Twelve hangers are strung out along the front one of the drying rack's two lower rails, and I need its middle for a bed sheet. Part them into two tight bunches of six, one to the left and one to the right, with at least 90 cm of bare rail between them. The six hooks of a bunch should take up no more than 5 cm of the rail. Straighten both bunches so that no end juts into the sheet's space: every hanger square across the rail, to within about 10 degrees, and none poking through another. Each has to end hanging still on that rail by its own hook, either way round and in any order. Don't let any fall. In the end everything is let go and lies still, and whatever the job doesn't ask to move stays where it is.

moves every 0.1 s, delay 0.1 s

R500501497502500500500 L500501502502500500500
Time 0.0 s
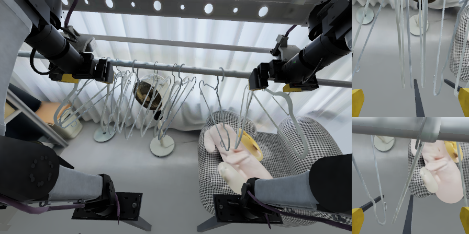C548 R573566340499590544600502498095 L436564346501589546600500498094

R499502494505501499500 L499502504504501500500
R498503491509501499500 L499502508508501499500
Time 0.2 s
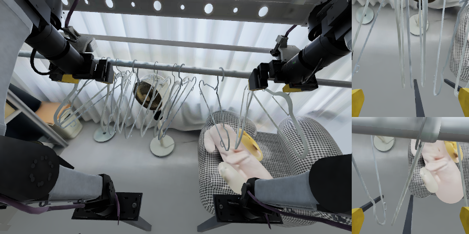C548 R573567339499590544600502498095 L436566346501589545600500498094

R498500490514502498500 L499499511513502499500
R495498495517503498500 L500496514517503499500
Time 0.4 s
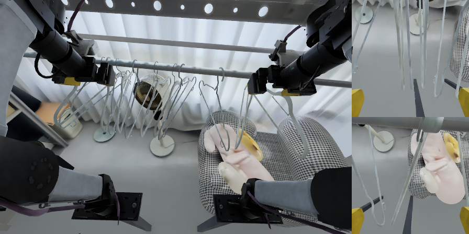C548 R572569337499589546600502498095 L436568346501588547600499498094

R492498500519503499500 L500494516518504499500
R483498507519504499500 L500493519519504499500
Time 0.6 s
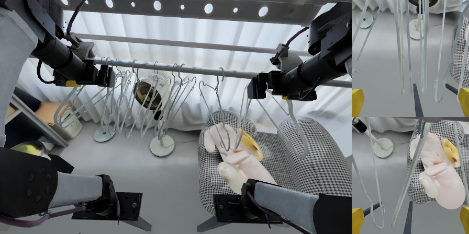C548 R571570335501585553600501497095 L436569347502586551600499498094

R475498511519504498500 L500493521519504499500
R468496515519505498500 L500493520519504499500
